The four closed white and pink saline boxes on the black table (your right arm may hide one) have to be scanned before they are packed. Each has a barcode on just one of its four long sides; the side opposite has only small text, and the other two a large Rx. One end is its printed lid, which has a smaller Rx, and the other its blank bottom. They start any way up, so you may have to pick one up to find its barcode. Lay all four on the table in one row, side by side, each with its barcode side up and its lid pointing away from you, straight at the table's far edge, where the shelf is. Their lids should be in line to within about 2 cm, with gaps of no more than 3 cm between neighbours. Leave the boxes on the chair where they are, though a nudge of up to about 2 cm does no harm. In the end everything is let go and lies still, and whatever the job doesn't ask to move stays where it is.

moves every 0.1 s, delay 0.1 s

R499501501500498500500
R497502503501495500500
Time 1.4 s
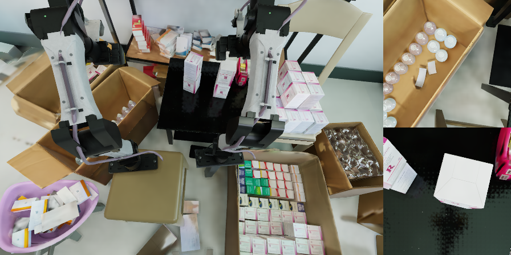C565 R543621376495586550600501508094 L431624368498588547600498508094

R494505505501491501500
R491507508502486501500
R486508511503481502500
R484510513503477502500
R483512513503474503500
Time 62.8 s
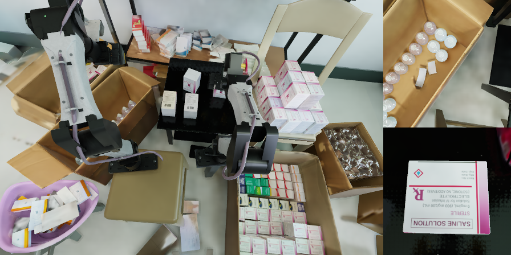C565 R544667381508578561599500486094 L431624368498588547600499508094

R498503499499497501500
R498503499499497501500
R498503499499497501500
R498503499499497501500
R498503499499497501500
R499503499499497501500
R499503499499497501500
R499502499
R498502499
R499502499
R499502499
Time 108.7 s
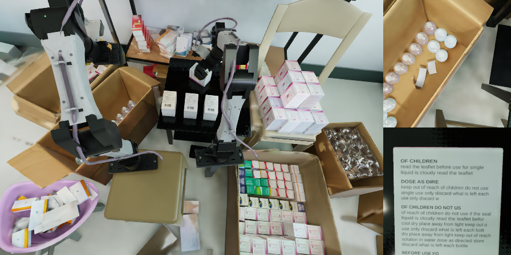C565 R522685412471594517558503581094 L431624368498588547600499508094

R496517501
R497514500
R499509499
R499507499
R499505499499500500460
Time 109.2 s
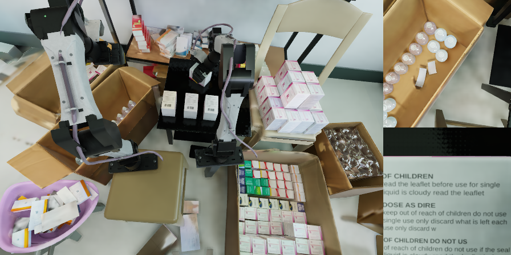C565 R521689412471594517559503581094 L431624368498588547600499508094

R499504499499500500460
R499503499499500500460
R500503499500500500460
R500503499500500500460
R500503499500500500460
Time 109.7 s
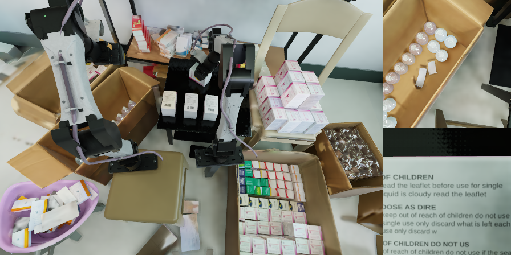C565 R521689412471594517559504580054 L431624368498588547600499508094

R500503499500500500460
R500496499
R500490499
R502477497500501500490
R504465496501503500490
R513456487502511500490
R521448483506517499490
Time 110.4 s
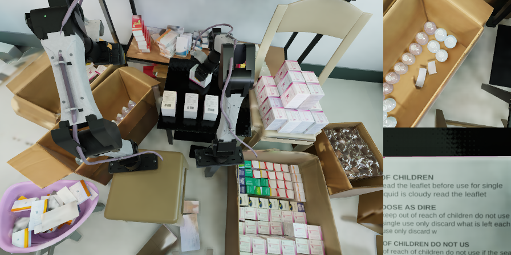C565 R522685407473595513563508577054 L431624368498588547600499508094

R525447478507521499490
R529454473505522499490
R525467475503519500490
R524472474502518500490
R524471472502518500490
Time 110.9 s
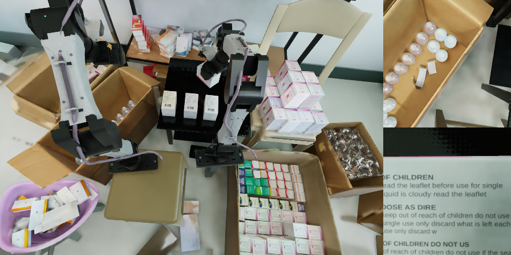C565 R531672396478595521579505561054 L431624368498588547600499508094

R524469472502518499490
R524467472503518499490
R524469471503518499490
R524471470503518499490
R525475469503519499490
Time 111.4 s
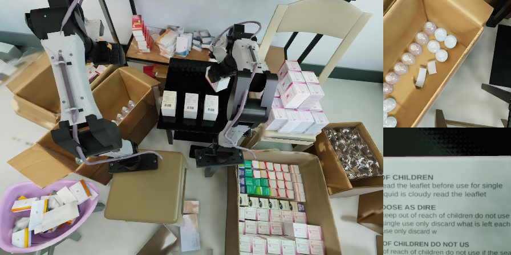C565 R538664385484596524590504543054 L431624368498588547600499508094

R526479466503520499490
R522484470502517499490
R521493470502518498490
R521502469502519499490
R519505472502517499490
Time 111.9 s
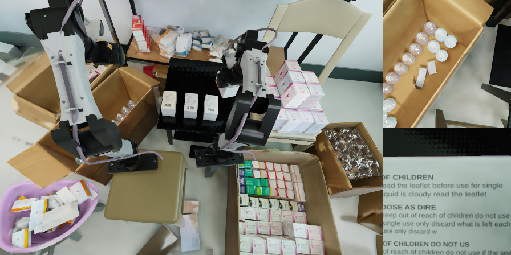C565 R547662370491596527598504519054 L431624368498588547600499508094

R517511478503516498490
R515519481503515498490
R515525478502515498490
R514526479501514498490
R512522484502512498490
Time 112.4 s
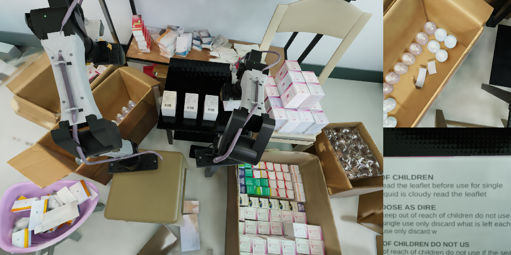C565 R551672362497596528600502503054 L431624368498588547600499508094

R511518488502510498490
R508509492502507498490
R507506495503506498490
R507505497504505498490
R507506497503505499490
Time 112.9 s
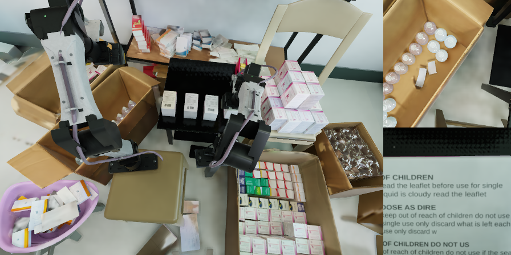C565 R553679358500596529600502494054 L431624368498588547600499508094

R506505497502504499490
R505504499502503498490
R504504500503502498490
R504504500503502498490
R504502500502501499490
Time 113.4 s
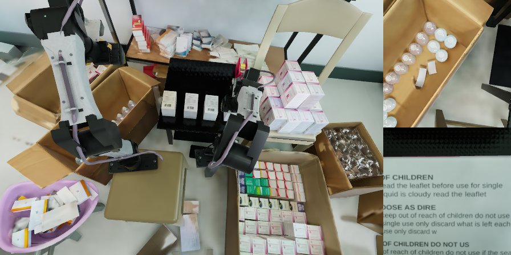C565 R554683357500596528600502492054 L431624368498588547600499508094

R504500501502501498490
R504498502503501498490
R504498501
R504497501
R504496502
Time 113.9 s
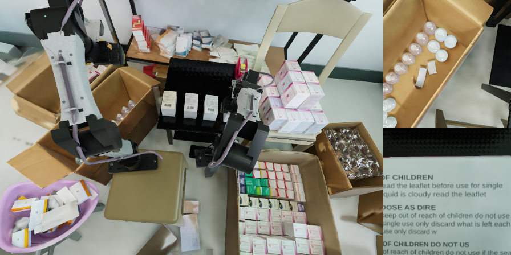C565 R554685357501596528600502492054 L431624368498588547600499508094

R504495502502501498490
R504495502
R504495502
R504496502
R504496502
R504495502
R504495502
R504495502
R504495502
R504495502
R503496502
R503496502
R502496502
R502497502
R502497502
R502497502
R502497502
R502497502
R501497502
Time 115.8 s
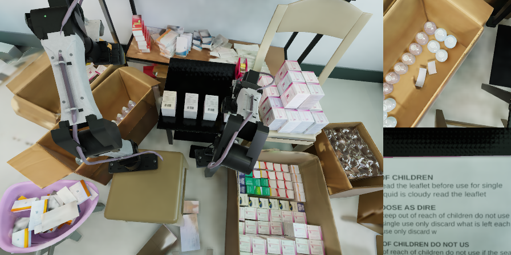C565 R554684357502596529600501491054 L431624368498588547600499508094

R501497502
R501498502
R501498502
R501502502
R500506501
R500510500
